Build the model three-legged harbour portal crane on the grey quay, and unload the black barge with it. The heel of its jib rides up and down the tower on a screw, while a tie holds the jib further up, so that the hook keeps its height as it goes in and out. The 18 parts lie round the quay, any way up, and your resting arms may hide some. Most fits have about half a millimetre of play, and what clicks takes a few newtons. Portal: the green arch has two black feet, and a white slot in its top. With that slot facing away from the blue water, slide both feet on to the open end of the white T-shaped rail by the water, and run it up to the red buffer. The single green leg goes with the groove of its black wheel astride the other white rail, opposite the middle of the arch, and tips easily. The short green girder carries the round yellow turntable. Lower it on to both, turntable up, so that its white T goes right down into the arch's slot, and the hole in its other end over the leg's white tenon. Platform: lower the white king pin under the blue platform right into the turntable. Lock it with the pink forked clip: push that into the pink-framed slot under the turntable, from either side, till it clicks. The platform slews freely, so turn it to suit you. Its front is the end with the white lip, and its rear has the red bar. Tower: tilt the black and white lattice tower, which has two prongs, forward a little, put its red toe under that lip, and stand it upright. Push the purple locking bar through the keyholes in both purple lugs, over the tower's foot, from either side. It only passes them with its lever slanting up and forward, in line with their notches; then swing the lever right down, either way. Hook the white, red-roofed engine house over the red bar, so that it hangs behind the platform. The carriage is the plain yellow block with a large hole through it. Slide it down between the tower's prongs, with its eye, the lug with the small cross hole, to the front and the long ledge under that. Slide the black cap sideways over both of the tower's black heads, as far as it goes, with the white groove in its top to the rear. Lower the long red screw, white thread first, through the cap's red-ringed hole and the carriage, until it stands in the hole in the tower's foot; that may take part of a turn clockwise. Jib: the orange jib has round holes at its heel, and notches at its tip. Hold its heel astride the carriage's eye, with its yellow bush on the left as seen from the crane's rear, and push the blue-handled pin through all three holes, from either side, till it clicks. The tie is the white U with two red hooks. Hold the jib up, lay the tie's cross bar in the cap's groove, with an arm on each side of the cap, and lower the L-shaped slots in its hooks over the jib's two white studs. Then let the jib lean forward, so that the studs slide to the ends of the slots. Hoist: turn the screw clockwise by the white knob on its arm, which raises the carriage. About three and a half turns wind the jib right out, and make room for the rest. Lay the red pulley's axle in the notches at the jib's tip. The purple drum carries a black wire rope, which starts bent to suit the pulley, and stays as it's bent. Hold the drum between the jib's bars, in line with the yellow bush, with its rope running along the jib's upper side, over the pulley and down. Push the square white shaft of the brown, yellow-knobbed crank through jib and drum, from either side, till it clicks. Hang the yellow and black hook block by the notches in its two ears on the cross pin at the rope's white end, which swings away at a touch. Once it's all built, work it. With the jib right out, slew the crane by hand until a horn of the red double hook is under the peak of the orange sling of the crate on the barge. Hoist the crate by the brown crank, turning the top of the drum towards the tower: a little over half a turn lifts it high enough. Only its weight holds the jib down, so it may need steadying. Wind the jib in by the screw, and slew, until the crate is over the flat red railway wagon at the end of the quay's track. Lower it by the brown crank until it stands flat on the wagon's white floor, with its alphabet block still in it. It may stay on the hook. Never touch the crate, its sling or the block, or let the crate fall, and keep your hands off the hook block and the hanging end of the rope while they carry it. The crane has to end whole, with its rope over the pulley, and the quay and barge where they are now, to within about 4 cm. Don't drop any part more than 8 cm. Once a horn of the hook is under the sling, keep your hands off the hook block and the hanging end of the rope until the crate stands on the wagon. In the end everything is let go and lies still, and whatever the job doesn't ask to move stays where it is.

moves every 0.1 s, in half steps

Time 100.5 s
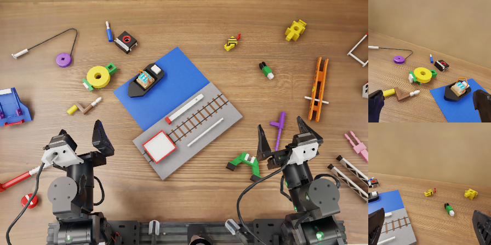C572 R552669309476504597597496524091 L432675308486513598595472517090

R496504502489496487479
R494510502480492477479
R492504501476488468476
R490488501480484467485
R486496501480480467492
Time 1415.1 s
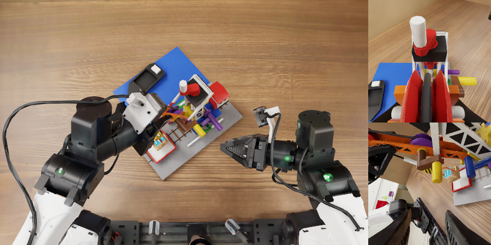C572 R520668295408532521538585537036 L485657311565549558565501424027

L498504502
L498504502
L498504502
L498504500
L498504500
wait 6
L502502500498498500500
L502502498498496500500
L502502496498494500500
L502502496500492500500
L504502496498492500500
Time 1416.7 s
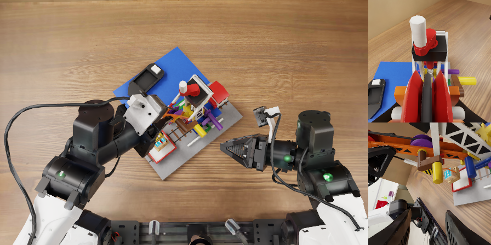C572 R520668295408532521538585537036 L486657310564549559568501426027

L502502498498492500500
L502502500498494500500
hold
hold
hold
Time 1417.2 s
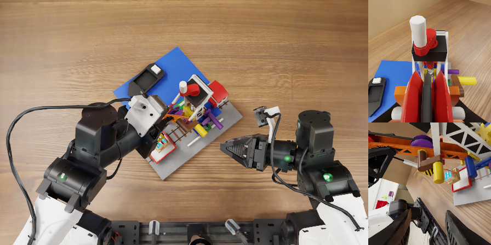C572 R520668295408532521538585537036 L486657310562549561569501428027

hold
R492504522
R487510537502502500500
R488514531
R484520521494504500500
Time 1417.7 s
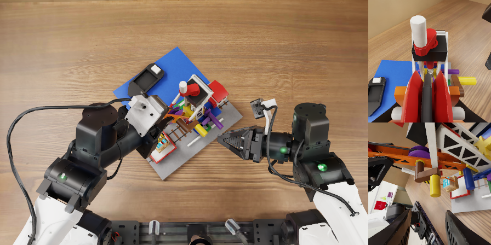C572 R518668300407531522537584540036 L486657310562549561570501428027

R481516519
R481524515492504497500
R489530509488504497500
R492528505490506497500
R488526503490504497500
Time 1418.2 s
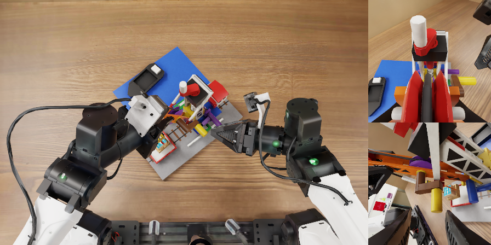C572 R514668304407529522536583543036 L486657310562549561570501428027

R486530499490504495500
R488534499488504495500
R488532501490506495500
R492532499488506495500
R498532496488506495500
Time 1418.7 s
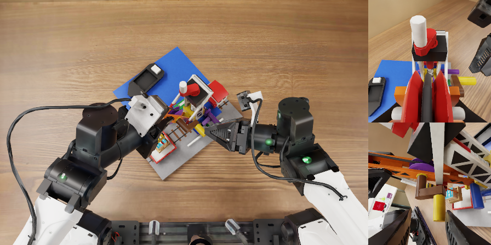C572 R511668305407529522536583543036 L486657310562549561570501428027

R502530496488506497500
R502530494490504497500
R503530492490504497500
R503532492490504495500
R502522496492502497500
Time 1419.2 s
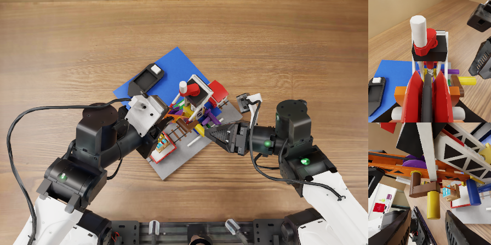C572 R511671304408531523538584539036 L486657310562549561570501428027

R502512498
R502508498
hold
hold
hold
R492502501
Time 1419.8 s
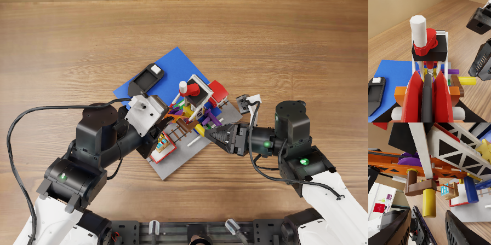C572 R511672304408531523538584538036 L486657310562549561570501428027

R484504505
R480508505
R482510505496500498500
R484508503
R484504505
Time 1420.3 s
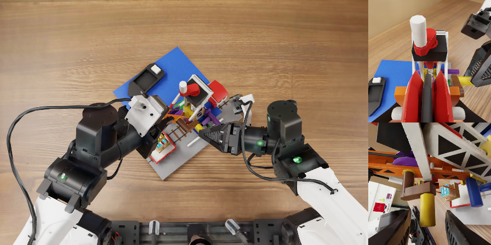C572 R508674304408532521538584538036 L486657310562549561570501428027

R483500507
R483502509502500498500
R489500507
R494496506
R496490506
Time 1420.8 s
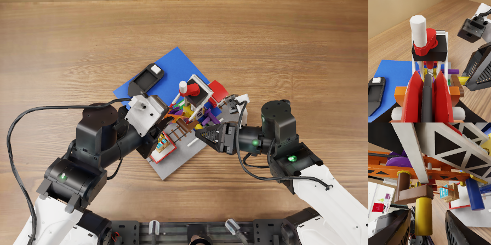C572 R506676305408534521539584537036 L486657310562549561570501428027

R496488504
R496488504
R494488504
R496488504
R496488506
R498488506
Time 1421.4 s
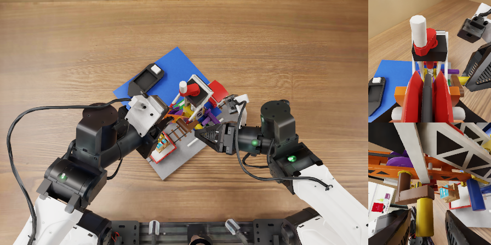C572 R506675305408534521539584537036 L486657310562549561570501428027

R498490504
R498494502
hold
hold
hold
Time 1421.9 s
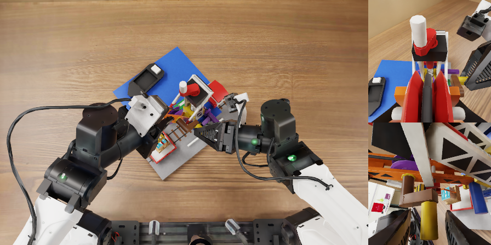C572 R505674305408533522539584538036 L486657310562549561570501428027

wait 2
R500500500500500500495
R500500500500500500495
R500500500500500500495
R500500500500500500495
R500500500500500500495
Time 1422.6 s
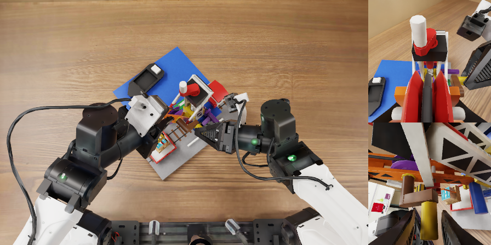C572 R505674305408533522539584538027 L486657310562549561570501428027

R500500500500500500495
R500500500500500500495
R500500500500500500495
R500500500500500500495
R500500500500500500495
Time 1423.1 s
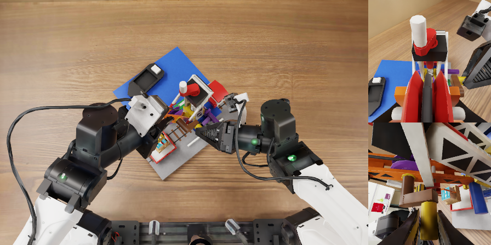C572 R505674305408533522539584538018 L486657310562549561570501428027

R500500500500500500495
R500500500500500500495
R500500498500498500495
R500500498500498500495
R500498498500498500495
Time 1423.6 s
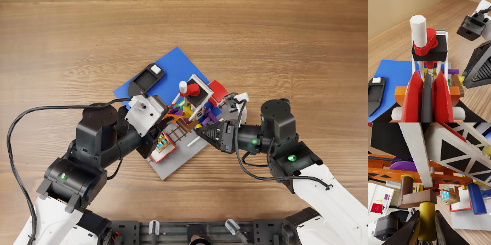C572 R506674306408533522540583538015 L486657310562549561570501428027

R500498498500498500508
hold
hold
hold
R502492504 L502502496500502500500
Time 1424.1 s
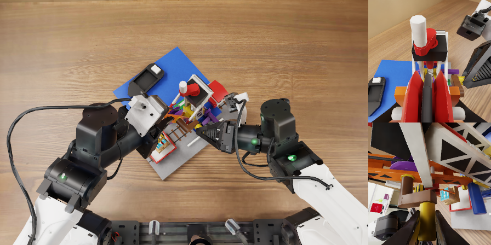C572 R506674306408534522540583538015 L486657310562549561570501428027

R503484510502500502500 L505504492498504500500
R501478508 L504506494
R501476508 L504506494
R501472508 L502506494
R502468506 L502504496
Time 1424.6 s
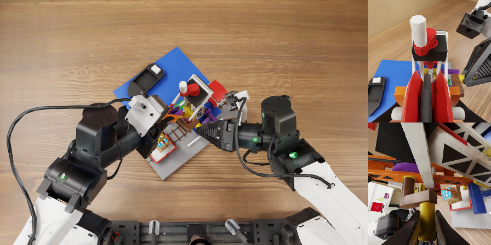C572 R506673306409535521540583538015 L486657310562549561570501428027

R500466504 L502506496
R496462502504500504500 L502504496
R496460502504500506500 L502504496
R496458502506502506500 L502504496
R494460500504500506500 L502502496
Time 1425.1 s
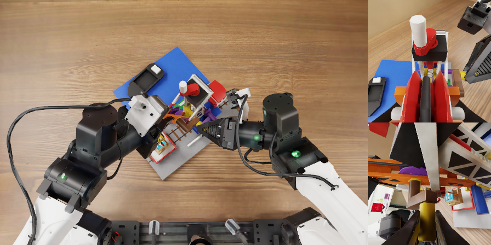C572 R506671306409535521540583538015 L486657310562549561570501428027

R492462497504500504500 L502502496
R492470497
R494478500
R494486500
R496490502
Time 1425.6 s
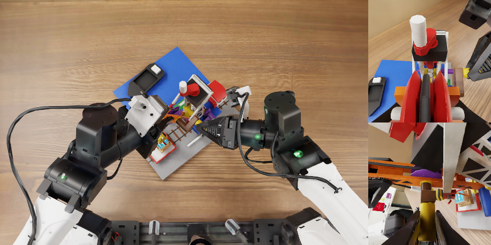C572 R506667306408533521539584539015 L486657310562549561570501428027

R496490502
R496490502
R498492502
R500496504
R500500506
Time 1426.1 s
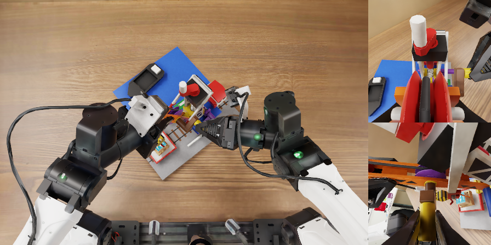C572 R505666305408532520538584539015 L486657310562549561570501428027

R500500504
R502500504
R502500504
R502502506
R502502504
R502502504
R502502504
R502502504
R500500502 L500498502502498498500
R500498502500502498500 L498496504
hold
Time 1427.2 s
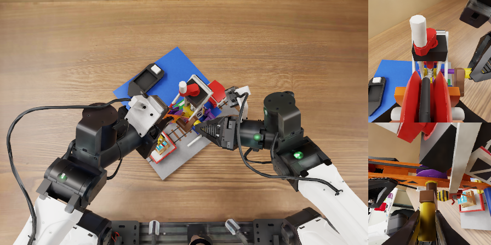C572 R505666305408532520538584539015 L486657310562549561570501428027

hold
hold
hold
hold
hold
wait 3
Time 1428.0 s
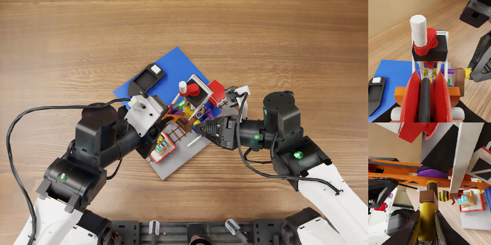C572 R505666305408533520538584539015 L486657310562549561570501428027

R498494502 L500502500
R494490500 L502502498500500500500
R494490500
R494490500
R494492500
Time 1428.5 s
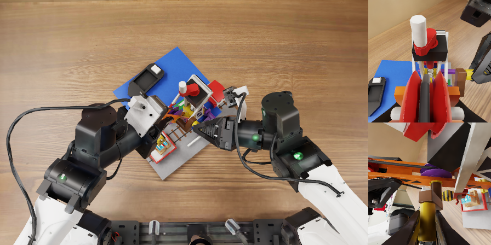C572 R504664304408533520539584538015 L486657310562549561570501428027

R492490497
R492490497
R492490497
R492492497
R494492500
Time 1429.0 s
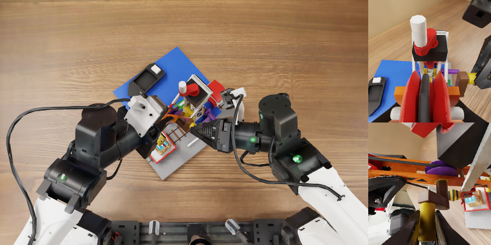C572 R502664303408534520539584538015 L486657310562549561570501428027

R496494502
R498494504
R500496504
R500496506
R500496506
R500496506
R500496506
R500496506
R500496506
R500496506
R500496506
R500496506
R499496508 L500500502
R497496508 L498498504500498500500
R497496508 L498498502
R497498508 L498496502
R497498508 L498498502
R497498508
R497498508
R497498510
R499498510
R499498510
R499498510
R499498510
R499498510
R499498510
R499498510
R496496504 L500498500500500500500
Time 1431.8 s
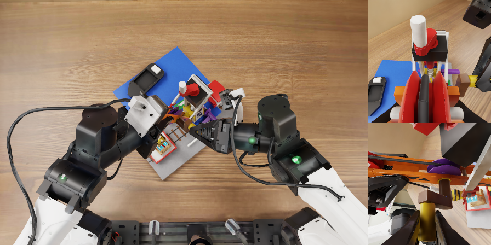C572 R502663302408534520539584538015 L486657310562549561570501429027

R494496500 L502498498
R494494500
R496496502
R498496504
R500496504
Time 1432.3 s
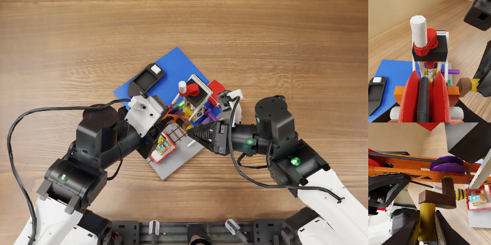C572 R501663301408534520539584538015 L486657310562549562570501429027

R500496504
R500496504
R500496506
R500496506
R500496506
R500496506
R500496506
R500496506
R500496506
R500496506
R500496506
R498496506 L498498502
R496498506 L494498506500500500500
R498498506 L494498504
R498498506 L494496504
R498498506 L494496504
R498498506 L496496504
R498498506 L496496504
R500498506 L496494504
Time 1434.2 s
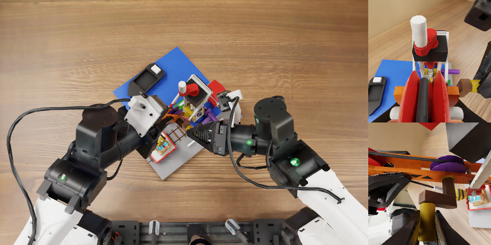C572 R500663301408534520539584538015 L486657310562549562570500429027

R500498506 L496494502
R500498506 L496494502
R500498506 L496496502
R500498506 L498496504
R500498506 L498498502
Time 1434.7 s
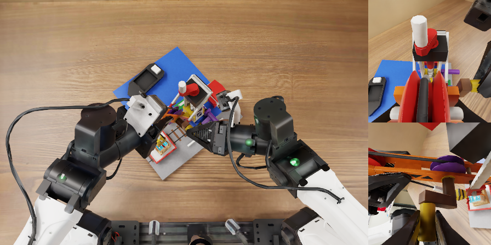C572 R500663301408534520539584537015 L485657310562549561570500429027

R500498506 L498496502
R500498506 L498496502
R500500506 L498496502
R500500504 L498496502
R502500504 L498496502
R502500506
R502500504
R500498502
R500498498500500500500
R500498500500500500514
R500498500500500500511
R500502494498498500505 L498500504
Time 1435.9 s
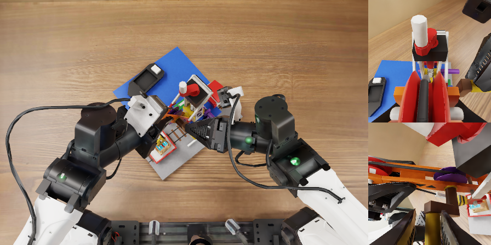C572 R500661303409533524540583539026 L486657310562549561569501428027

R501516486494496500500 L498500504
R499516484492494499500 L498500504
R501516484492494499500
R501516484492494499500
R501516484492494499500
R501516486494494500500
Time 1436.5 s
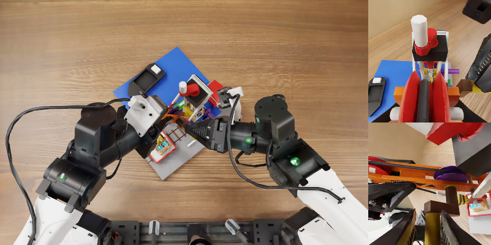C572 R500661303408533523539583539026 L486657310562549561569501428027

R501512488494496500500
R500508494
R502504498
hold
R512498499
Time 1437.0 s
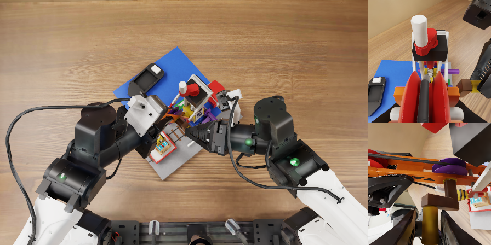C572 R500663301408533520539584538026 L486657310562549561569501428027

R524492500
R540482495
R555474494506502500500
R565468487510500501500
R570462481514496503500
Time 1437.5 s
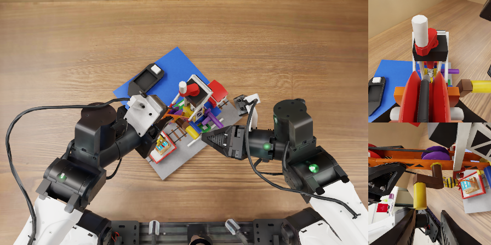C572 R511663298410537521542586530026 L486657310562549561570500428027

R568458479516494505500
R560454480520492505500
R547452483524490506500
R527454492526490506500
R521458493526490506500
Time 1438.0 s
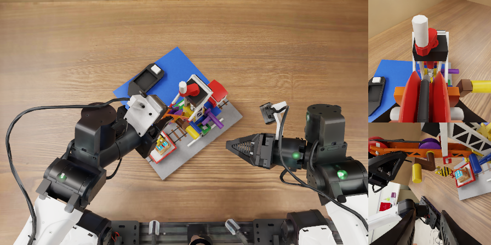C572 R522661293409536520541587529026 L486657310562549561570500428027

R523462494522494504500
R524466496520494503500
R522464500522494502500
R518466503522494502500
R516468505522496502500
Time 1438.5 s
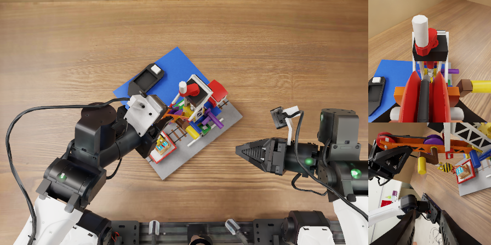C572 R527658290408535520540586531026 L486657310562549561570500428027

R516474505520496501500
R518474503518496501500
R514474507518496501500
R509476511520496501500
R505478512518498501500
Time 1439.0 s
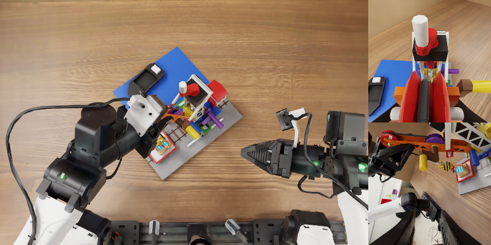C572 R529658289408534519539586533026 L486657310562549561570500428027

R503478510514498501500
R503480510512500501500
R503480512510500501500
R501486508508500501500
R502490506
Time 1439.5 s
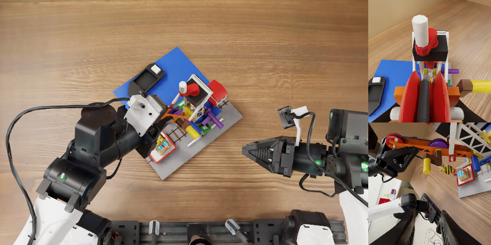C572 R529655290408533520538584538026 L486657310562549561570500428027

R502496504
R500498502
R500500500
hold
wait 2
L500500498500500500514
